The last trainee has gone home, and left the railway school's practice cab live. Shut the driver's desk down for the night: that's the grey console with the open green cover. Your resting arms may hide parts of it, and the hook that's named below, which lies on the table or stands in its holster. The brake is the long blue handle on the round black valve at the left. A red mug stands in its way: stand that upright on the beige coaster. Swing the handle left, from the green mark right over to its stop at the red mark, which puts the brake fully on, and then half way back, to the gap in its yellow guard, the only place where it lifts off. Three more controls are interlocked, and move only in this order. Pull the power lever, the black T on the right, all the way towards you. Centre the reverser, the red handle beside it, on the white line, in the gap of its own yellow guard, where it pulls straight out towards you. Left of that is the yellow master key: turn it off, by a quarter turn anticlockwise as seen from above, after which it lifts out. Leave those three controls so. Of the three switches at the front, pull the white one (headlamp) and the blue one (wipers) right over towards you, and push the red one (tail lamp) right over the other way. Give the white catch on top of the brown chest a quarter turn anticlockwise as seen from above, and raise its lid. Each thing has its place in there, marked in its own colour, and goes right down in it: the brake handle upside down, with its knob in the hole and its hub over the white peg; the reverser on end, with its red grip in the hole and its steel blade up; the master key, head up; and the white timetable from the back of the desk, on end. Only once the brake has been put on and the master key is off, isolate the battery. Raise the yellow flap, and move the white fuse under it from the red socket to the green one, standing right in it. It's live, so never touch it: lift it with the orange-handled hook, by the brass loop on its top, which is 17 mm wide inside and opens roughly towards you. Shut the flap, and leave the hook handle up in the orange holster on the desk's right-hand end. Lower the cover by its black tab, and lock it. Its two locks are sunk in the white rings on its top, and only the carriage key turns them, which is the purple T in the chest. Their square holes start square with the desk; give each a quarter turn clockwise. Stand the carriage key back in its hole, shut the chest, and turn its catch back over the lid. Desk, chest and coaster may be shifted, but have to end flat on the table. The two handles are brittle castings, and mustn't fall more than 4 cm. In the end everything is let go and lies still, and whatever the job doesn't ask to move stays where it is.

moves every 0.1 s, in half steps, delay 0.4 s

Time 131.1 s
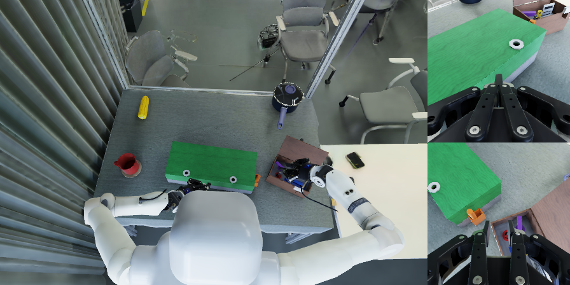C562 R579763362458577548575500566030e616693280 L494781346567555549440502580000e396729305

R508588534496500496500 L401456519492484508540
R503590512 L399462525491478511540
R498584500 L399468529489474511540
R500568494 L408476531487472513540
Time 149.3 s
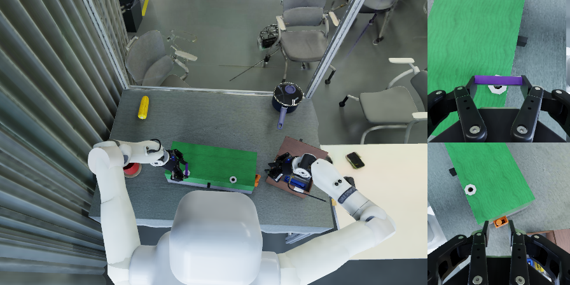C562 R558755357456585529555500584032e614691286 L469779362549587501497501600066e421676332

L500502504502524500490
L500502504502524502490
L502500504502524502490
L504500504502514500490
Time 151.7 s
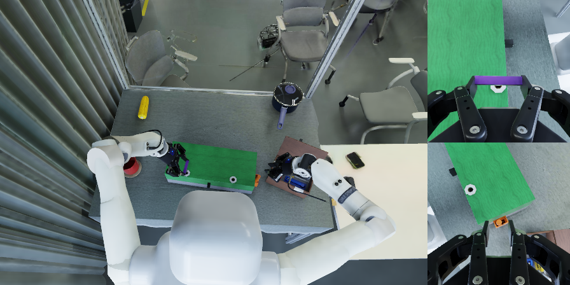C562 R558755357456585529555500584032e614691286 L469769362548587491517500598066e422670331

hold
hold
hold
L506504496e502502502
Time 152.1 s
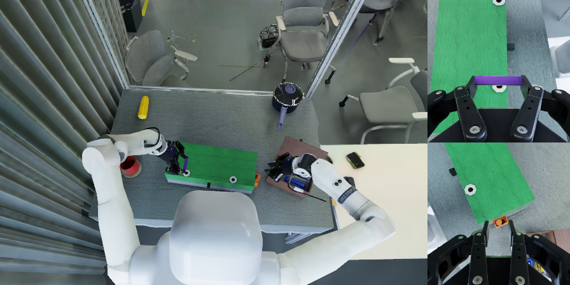C562 R558755357456585529555500584032e614691286 L469765363549587493514500599066e422666329

L524510497500504502490e506512506
L550518495502508502490e513526511
L574526490504510500490e517540515
L591530487504510500490e521552519
L605528482502510498490e527564519
L615522480502508496490e529572516
L615516478502504494490e529576512
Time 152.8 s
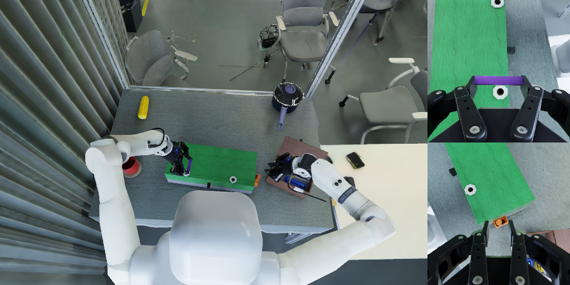C562 R558755357456585529555500584032e614691286 L475767362547588493518499598066e423670331

L613508478500500494490e528578508
L603502478498498494490e528578504
L593496479496494492490e526576501
L577494482494490492490e524570497
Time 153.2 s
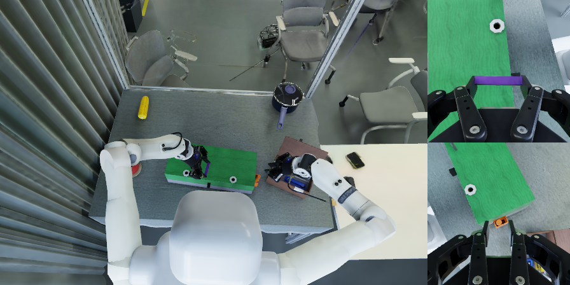C562 R558755357456585529555500584032e614691286 L495771360547588493523496597066e428682334

L561492485492490492490e520562493
L545492488490490495490e518552493
L530494490492492496490e514540493
L520496493494494498490e508524496
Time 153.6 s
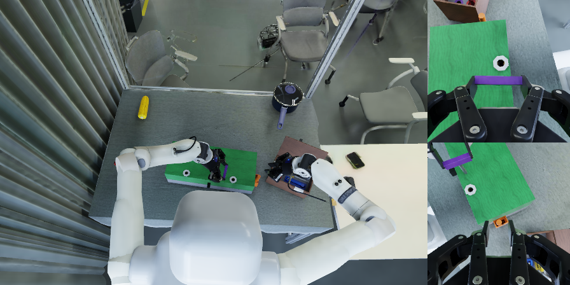C562 R558755357456585529555500584032e614691286 L515771357549587494520496598066e433696334

L508500498e504512498
L504500498
hold
hold
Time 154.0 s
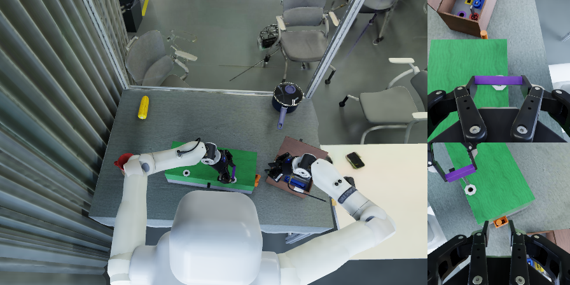C562 R558755357456585529555500584032e614691286 L522769355552585492514501599066e436705333

hold
L502506500
L502512498
L502512498502502500490
L500512500
L500514500
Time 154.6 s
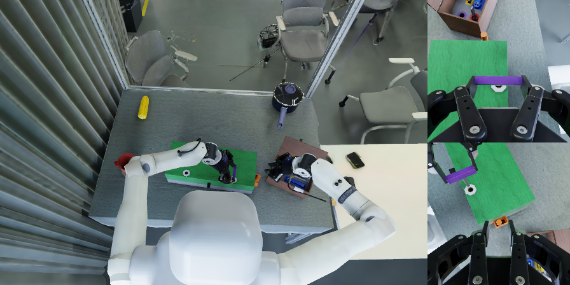C562 R558755357456585529555500584032e614691286 L523769355552585492513501599066e437707333

L500514500
L500516498
L500516498
L500516498
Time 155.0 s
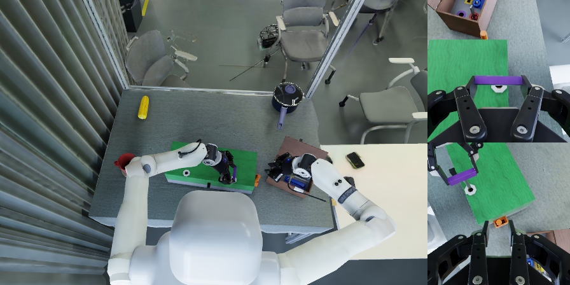C562 R558755357456585529555500584032e614691286 L523771355552585492514501599066e437708333

L500514500
L500516500e506496502
L500514498e506494502
L500512500
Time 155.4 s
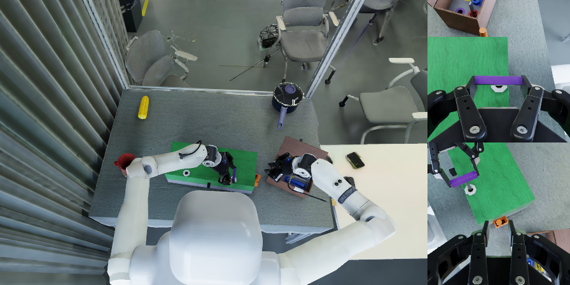C562 R558755357456585529555500584032e614691286 L523774354552585492514501599066e437709332

L502512502
L500514500
L498516502
L500516502
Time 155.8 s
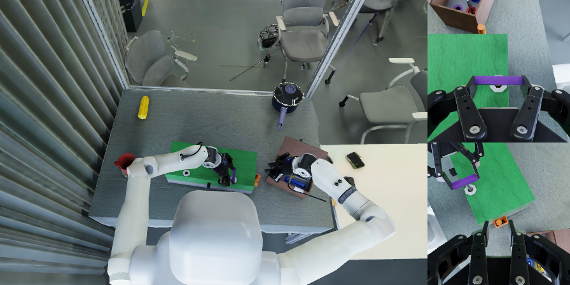C562 R558755357456585529555500584032e614691286 L523777354552585492514501599066e438709332

L500514502
L500508502
L498506502
L498506502
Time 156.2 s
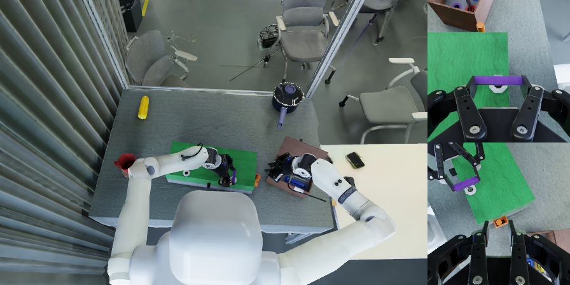C562 R558755357456585529555500584032e614691286 L523779354552585492514501599066e439710332

L498506502
L498506502
L498506502
L498506502
L498506502
L498506502500500502521
L498506502500500502521
L498506502500500500518
hold
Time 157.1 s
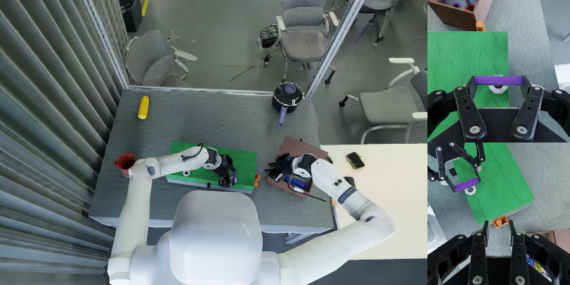C562 R558755357456585529555500584032e614691286 L524780354553585492514501599066e439711332

hold
hold
hold
L480462501
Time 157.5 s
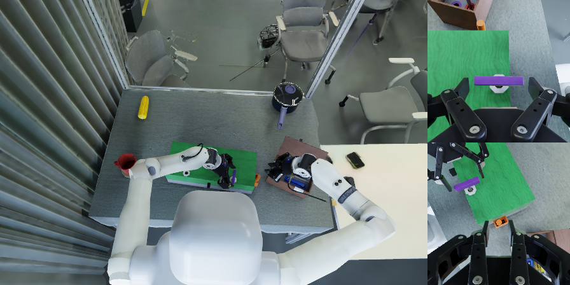C562 R558755357456585529555500584032e614691286 L523780354552585492514501599086e439711332

L462426502500498500500
L439424511502490498500
L424446510502486496500
L404464509502482494500
L396468510502478494500
L388472510502476494500
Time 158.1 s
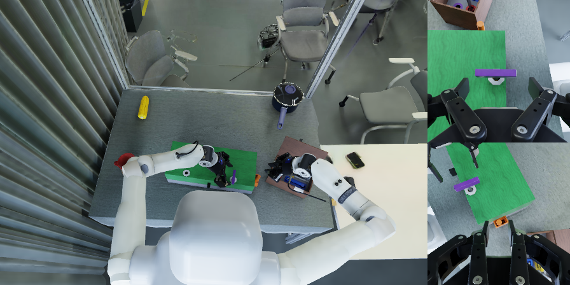C562 R558755357456585529555500584032e614691286 L518772354552585492513502599086e432707332

L390472508502478494500
L390474508500478494500
L392472508500478494500
L394474508502478494500
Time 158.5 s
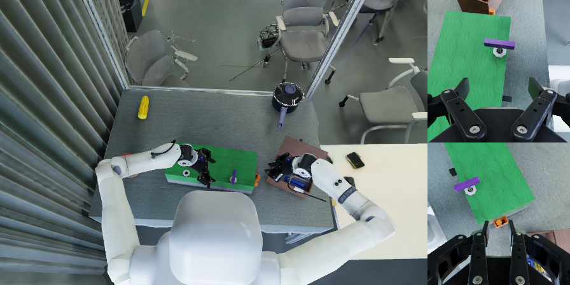C562 R558755357456585529555500584032e614691286 L499765356556583500500500600086e412702328

L400476507502478494500
L412480507500482494500
L426480504500484494500
L444484503500488496500
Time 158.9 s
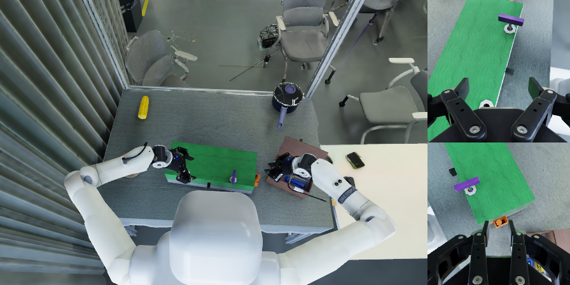C562 R558755357456585529555500584032e614691286 L477760357558581509484500599086e393698317

L456488502500490498500
L478492503
L494496500
hold
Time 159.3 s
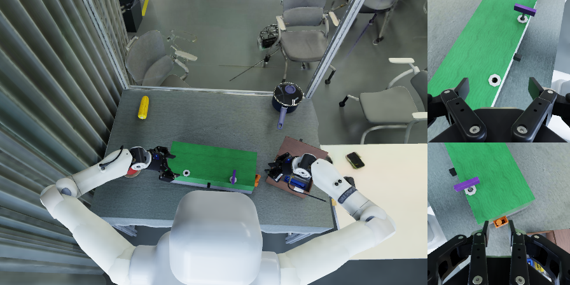C562 R558755357456585529555500584032e614691286 L460756358560578517473500596086e382695307

hold
hold
R494502502502496498500e498500504
R478506505506488496500e491500517
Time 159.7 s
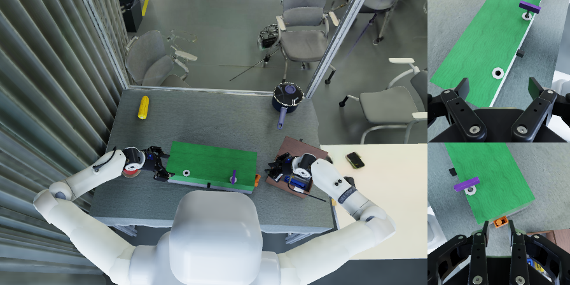C562 R558755357456585529555500584032e614691287 L456755359559578519469500595086e379694303

R452512509510476491500e482498535
R430516510513464487500e471496554
R410518509517452485500e459490566
R400520503519444481500e448484575
R394520498523434477500e436476582
R395520492525426473500e424466582
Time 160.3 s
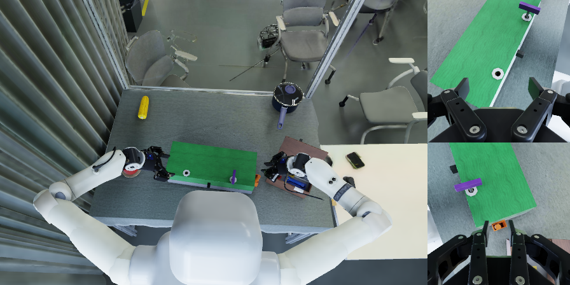C562 R553757358457586528545493589032e611691291 L456755359560578519469500595086e379694303

R405522485524422469500e414458579
R419522480524420465500e406450571
R437522477524420461500e399444561
R459522478522420459500e397440550
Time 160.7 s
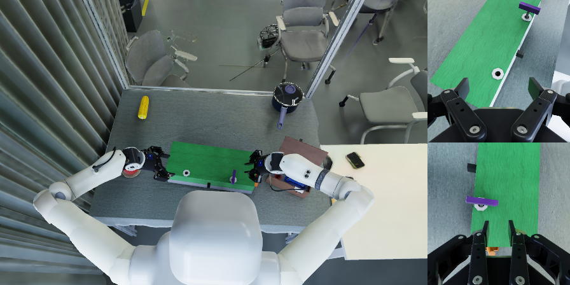C562 R533762359460588524501474597032e600687306 L456755359560578519469500595086e379694303

R481518483518424455500e396440538
R500512492518430453500e399442525
R512506499516438457500e409448515
R522502505512448459500e418454506
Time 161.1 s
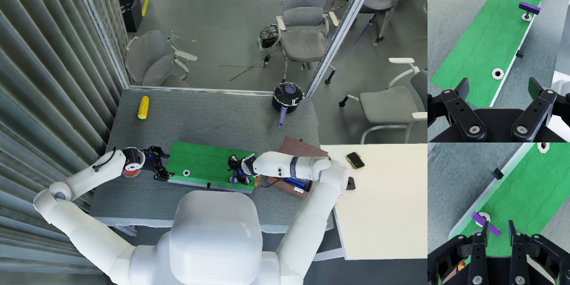C562 R519767355471594520442466574032e582677319 L456755359560578519469500595086e379694303

R525496509510460463500e432464502
R519494509509470474500e450474499
R512496505505482484500e470484498
R504498502502494494500e486494499
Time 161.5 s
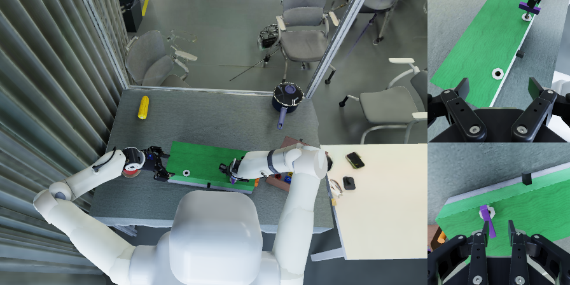C562 R519770354492597522407484534032e563667324 L456755359560578519469500595086e379694303

hold
hold
hold
hold
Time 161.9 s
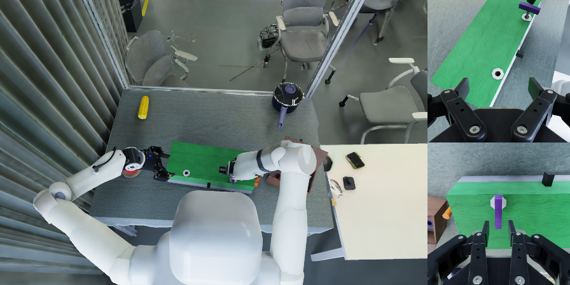C562 R523769356503596527401499516032e554662325 L456755359560578519469500595086e379694303

R500514498
R500526498
R502530500e470510506
R500524500e466504504
R502512504
R500512504
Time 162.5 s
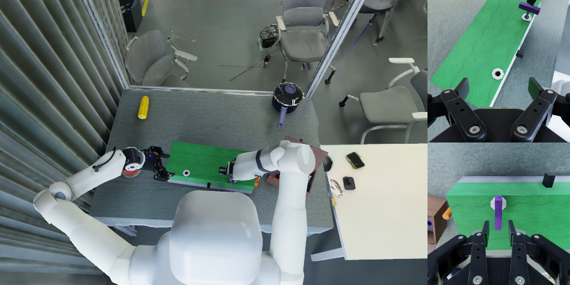C562 R522770355503596527401499516032e553662325 L456755359560578519469500595086e379694303

R500516502
R500518500
R500516500
R500512500
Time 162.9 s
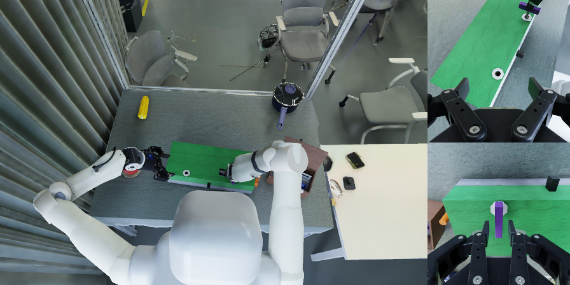C562 R523774355503596526401499516032e549664326 L456755359560578519469500595086e379694303

R500506502500498500468
R500502502500498500468
R500502502500500500481
R500502502500500500489
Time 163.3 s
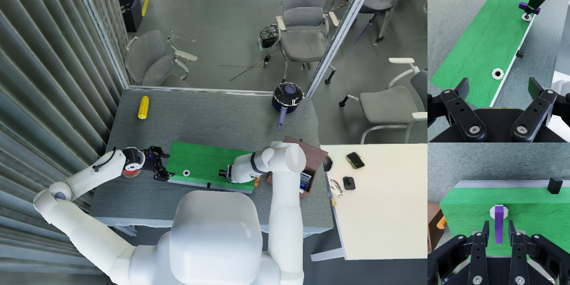C562 R523777355503596526401499516032e549666327 L456755359560578519469500595086e379694303

R500502502500500500489
R500502500500500500489
R500502500500516500490
R500502500500532500490
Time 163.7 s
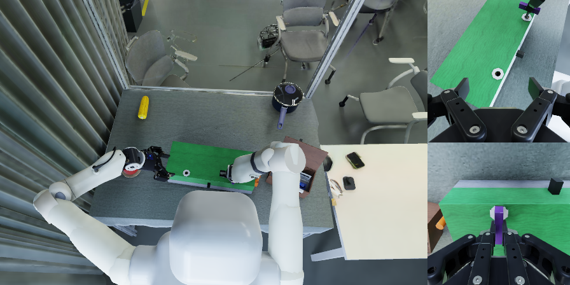C562 R523777355503596526401499515012e548667327 L456755359560578519469500595086e379694303

R500502500500536498490
R500502500500536498490e480504501
R500502500500536500490e478502501
R502502500500536500490
R502502500500536500490
R502502500500536500490
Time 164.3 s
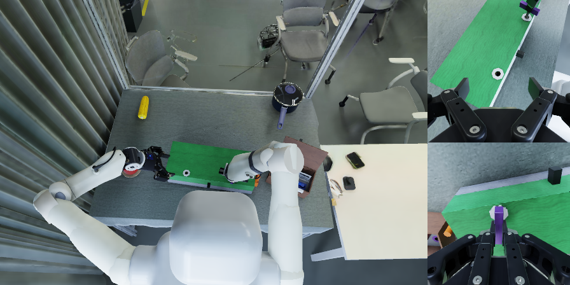C562 R523778355509597525407499537012e547668327 L456755359560578519469500595086e379694303

R502502500500536500490
R502502500500536498490
R502502500500536498490
R502502500500536500490
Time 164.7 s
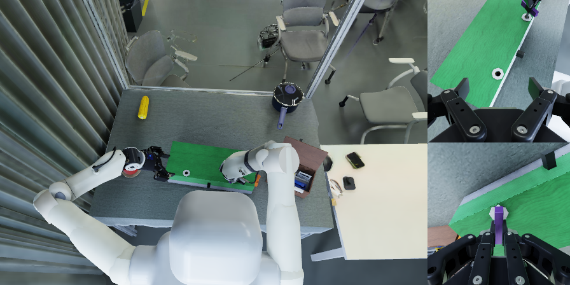C562 R523778355515597521421499561012e544669327 L456755359560578519469500595086e379694303

R502502500500536500490
R502502500500536500490
R502502500500536498490e514520505
R502502500500536498490e518524505
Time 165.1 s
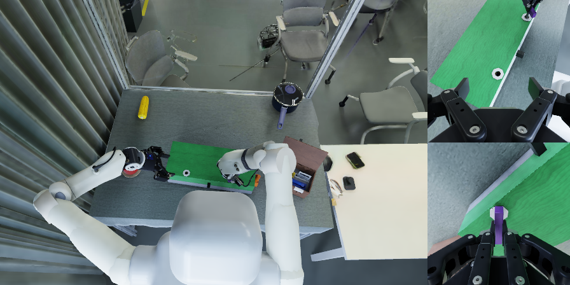C562 R523778355521597516441499580012e543670328 L456755359560578519469500595086e379694303

R502502500500538502490
R502502500500536500490
R502502500500536500490
R502502500500534500490e518522503
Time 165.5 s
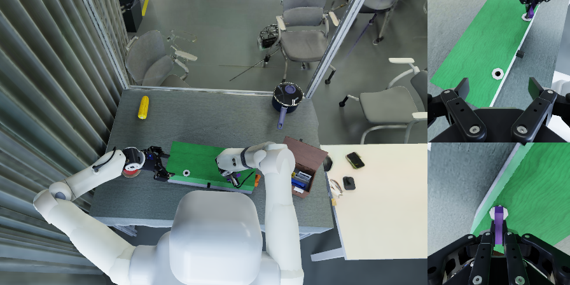C562 R523777355525596510464499593012e543673328 L456755359560578519469500595086e379694303

R502502500500532500490e522524505
R502502500498534502490
R502502500500532500490
R502502498500530500490
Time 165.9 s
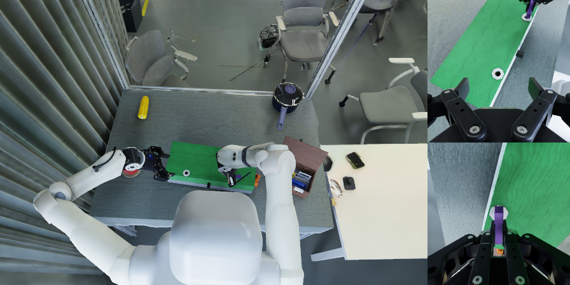C562 R523777355526596503491499600012e545676329 L456755359560578519469500595086e379694303

R502502500500526500490
R502502500500526500490e518518501
R502502500500526500490e520520501
R502502498498526502490
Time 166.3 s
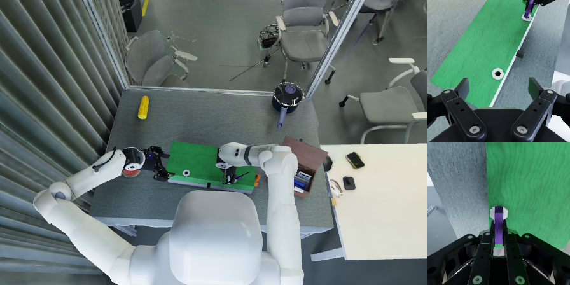C562 R523778355526597497515499599012e547679329 L456755359560578519469500595086e379694303

R502502500500514500490
hold
hold
hold
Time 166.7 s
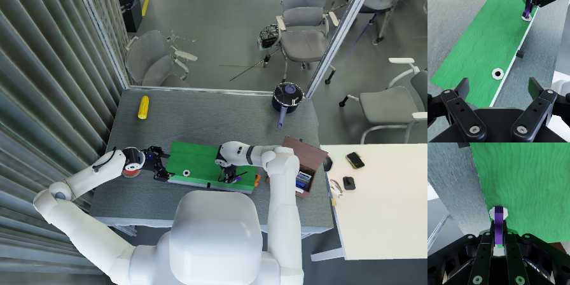C562 R523778355525597492533499594012e549681330 L456755359560578519469500595086e379694303

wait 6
R502502498500506500490
R502502498500510500490
R502502498498512500490
R500500500500500500490
R500500500500500500490
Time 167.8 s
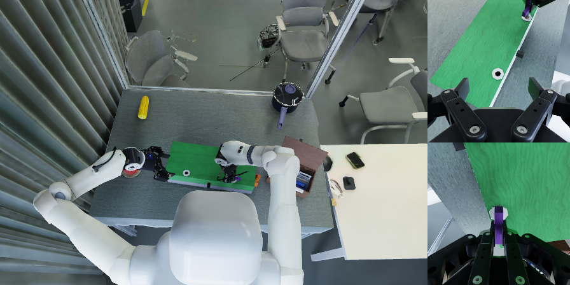C562 R523778355524597491537499593012e550682330 L456755359560578519469500595086e379694303

hold
hold
hold
hold
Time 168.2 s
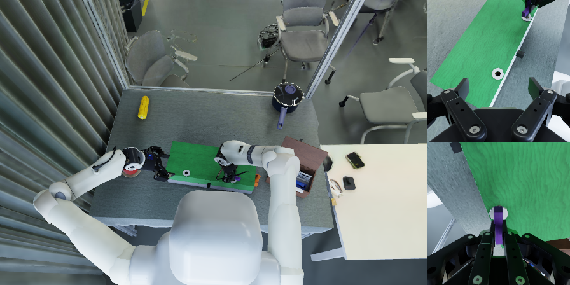C562 R523778355524597490540499592012e550682330 L456755359560578519469500595086e379694303

R500500500500492500490
R502500500500482500490
R502500500500478500490
R502502498500478498490
R502486498500488498490
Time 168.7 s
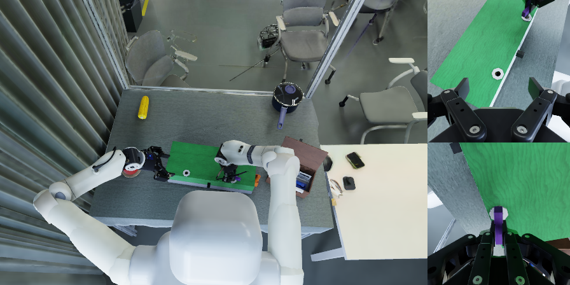C562 R523778355524597490540499592012e550682330 L456755359560578519469500595086e379694303

R502470498e516486497
R502454500500488500490e520474495
R500448502500480502490
R498450504500480500490
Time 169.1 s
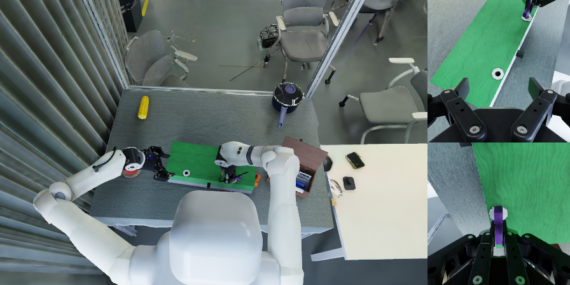C562 R523777355526596494527499596012e550681329 L456755359560578519469500595086e379694303

R498458504502484500490
R498478502502492500490
R500490504
hold
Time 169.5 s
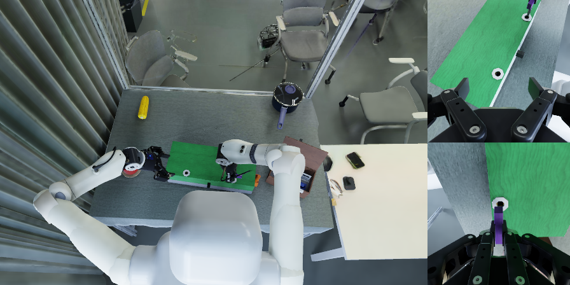C562 R523769354526596495518500598012e552676329 L456755359560578519469500595086e379694303

hold
hold
hold
hold
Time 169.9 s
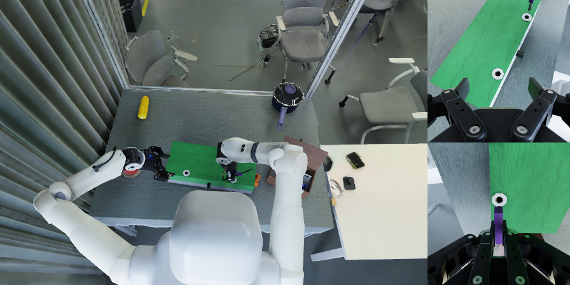C562 R523765355527596497513499599012e553673328 L456755359560578519469500595086e379694303

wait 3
R512500501506484500490
R526498501512468497490
R534498496512464495490
R534498496514466493490
R536498498512466493490
R534498498512464495490
R540500502510464495490
R546502504508464496490
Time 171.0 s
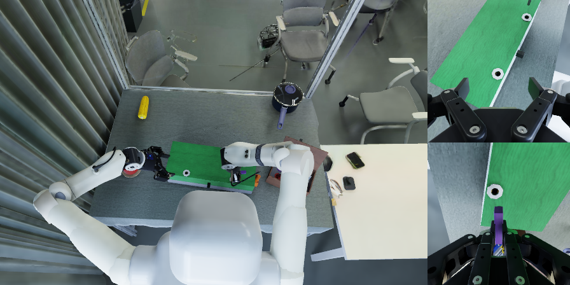C562 R528765356528595512491490599012e557669327 L456755359560578519469500595086e379694303

R557502509504464496490
R565502513500464496490
R577504522498464496490
R583506526494464496490
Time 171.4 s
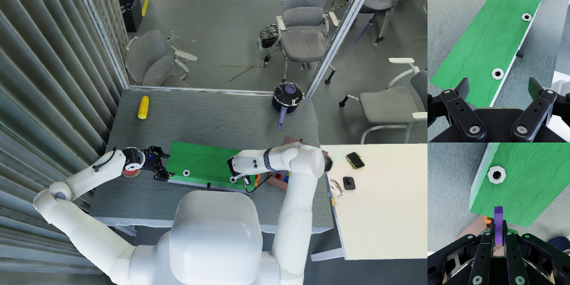C562 R536765357527592528464482592012e563666324 L456755359560578519469500595086e379694303

R594506535490468497490
R598506541488468497490e523484483
R605506544486468495490e509488489
R607502548486468493490
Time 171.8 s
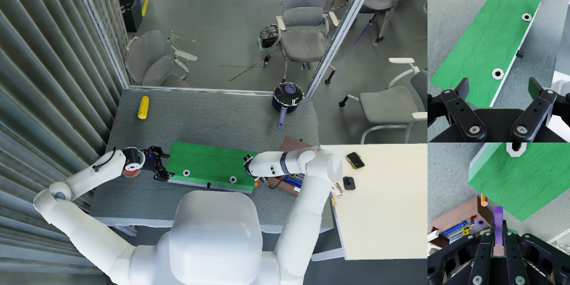C562 R549765361520591535438484577012e573664320 L456755359560578519469500595086e379694303

R598510543486472495490
R592520535486474495490
R561550523490482497490
R537576510494490498490e517580513
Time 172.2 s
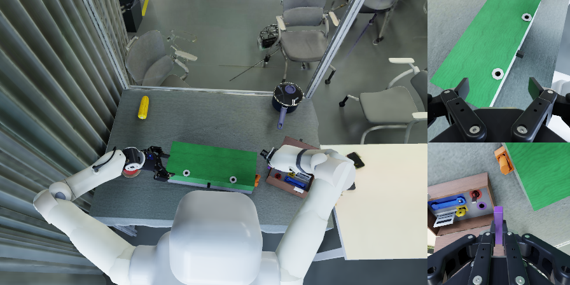C562 R569766370513594531420492559012e579664317 L456755359560578519469500595086e379694303

R512590495494496500490e517584509
R506590492
R498572492
R494556492
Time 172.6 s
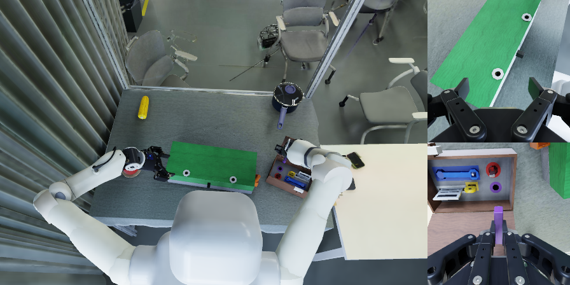C562 R585772378512596526411498545012e581671318 L456755359560578519469500595086e379694303

R496530496
R496514496e504516498
R496504498e506508498
R498506496
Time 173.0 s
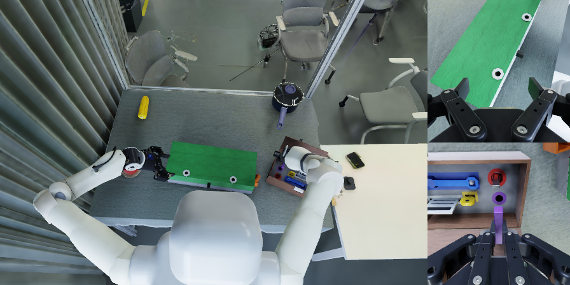C562 R586787378511596525411499545012e582684320 L456755359560578519469500595086e379694303

R498504496
R498504496
R498502496
R498502496
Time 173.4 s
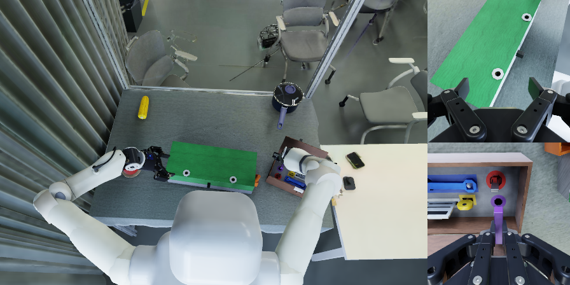C562 R586789378511596525411499545012e582687320 L456755359560578519469500595086e379694303

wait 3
R500506500502498498490
R500510500504498496490
R500512498
R498512500
R498514502
